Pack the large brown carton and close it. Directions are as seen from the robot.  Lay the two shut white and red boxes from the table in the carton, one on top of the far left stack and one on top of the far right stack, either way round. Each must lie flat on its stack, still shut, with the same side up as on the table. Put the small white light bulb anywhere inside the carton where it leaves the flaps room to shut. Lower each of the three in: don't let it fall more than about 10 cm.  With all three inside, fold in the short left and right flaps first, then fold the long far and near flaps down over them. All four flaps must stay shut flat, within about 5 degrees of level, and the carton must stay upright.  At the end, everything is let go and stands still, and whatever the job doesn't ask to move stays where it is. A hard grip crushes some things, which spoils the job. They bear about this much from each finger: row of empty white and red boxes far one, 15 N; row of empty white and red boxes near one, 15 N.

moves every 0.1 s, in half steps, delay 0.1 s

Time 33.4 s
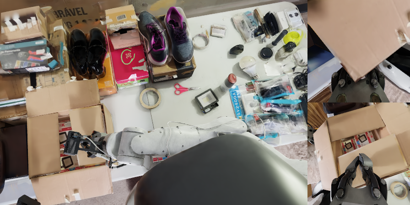C575 R433711271421561510512499599000e559692274 L402740227534546582592501461000e406642146

R573448600501490507500 L516414463497500497500
R575458616503490508500 L519412471494500500500
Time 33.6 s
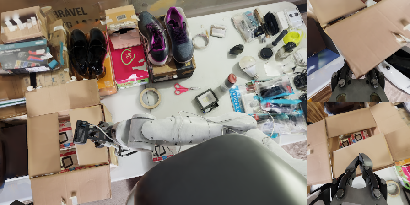C575 R440707279420559506507500600000e566691278 L402730225533544584593501462000e402629154

R573470620503490508500 L518412479489496500500e495380630
R557518622501492507500 L509408508491492501500e515390608
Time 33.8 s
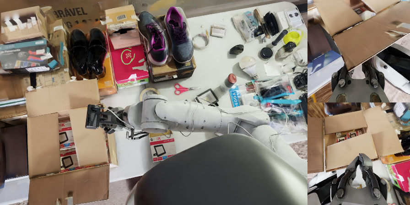C575 R449703292417556501501499600000e576688283 L403718223531545584594501465000e400613170

R537558622501492507500e534494506 L507412525491490501500
R528590614498494504500e508500501 L502418551491486501500
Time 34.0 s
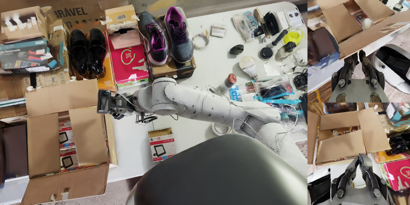C575 R452707304415553498496498600000e580687284 L403709225527548583595500469000e403602179

R521596609497494503500 L500426567490486502500
R492590590497496501500 L502446583490486502500
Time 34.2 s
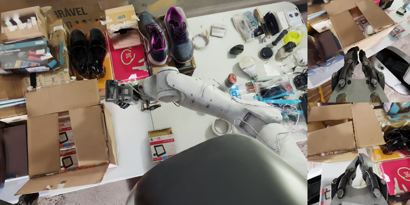C575 R454717314414551494492499600000e579686284 L402702232522552583597500475000e407593184

R464578576499498502500 L501462594488486502500
R429546529 L507488601488488502500
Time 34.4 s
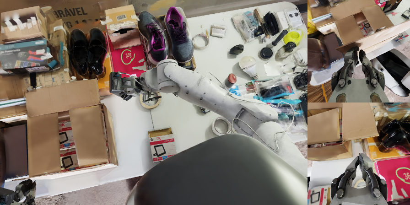C575 R452723321414550493492499600000e575685285 L401699239517555582598500480000e411588188

R415522505 L506508603488490502500
R418474494 L513532588487492501500
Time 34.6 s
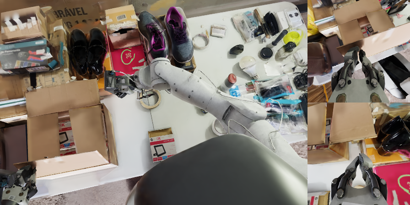C575 R442728323414550493491499600000e564683286 L401699252510560580599500487000e414586193

R438446502 L515546578487492501500
R465420505 L515554556487492499500
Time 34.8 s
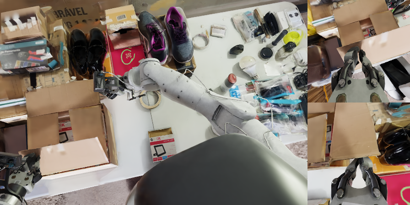C575 R436723323414551493491499600000e558680286 L401704260507564577600500491000e413587197

R484404496 L516552539489496500500
R495402481501504503500 L510542522
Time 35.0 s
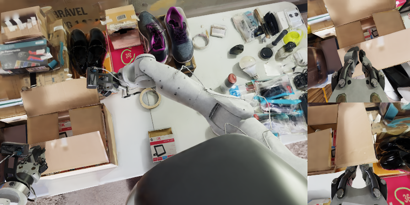C575 R434714322415551493491500600000e557679287 L402709264505567574600500494000e412590200

R499406467501508503500 L507528514
R502424440502508501500e519526486 L502516505
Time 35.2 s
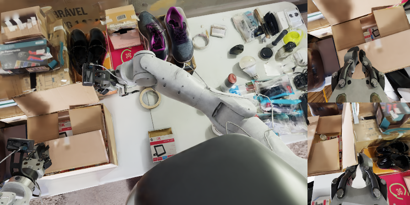C575 R434707320414551495494500600000e559679287 L403711266505567574600500493000e412592202

R505438426501508498500e513530479 L502506501
R504464413499510497500 L493486480503500499514
